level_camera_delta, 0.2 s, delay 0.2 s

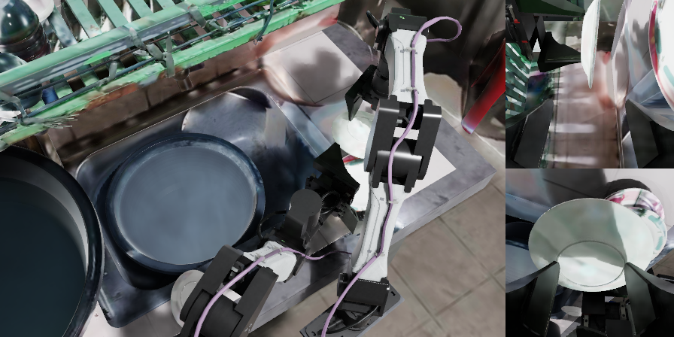R 250 887 679, 1 100 4, 79 2 -62, 69. L 171 903 588, 62 2 79, -1 100 -3, 80. Camera 1017, 0 85 53, 100 0 0

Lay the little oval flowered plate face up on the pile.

R493492492497500502489 L502497501502500499501
